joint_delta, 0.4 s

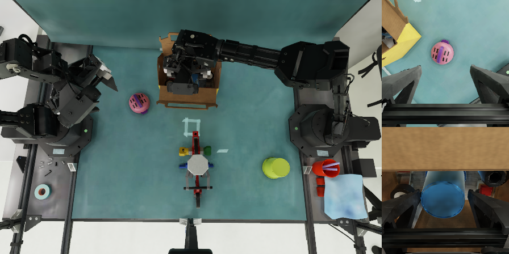R joints -20 35 -24 -2 81 -105, 184 6 103, 2 -6 -100, 8 100 -6, 65. L joints 12 -34 28 -4 79 59, 37 228 274, -1 -30 -95, -68 70 -22, 66. Camera -152 -1 784, 21 0 -98, 0 -100 0

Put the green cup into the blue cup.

R500489349500662493501 L500500500500500500501
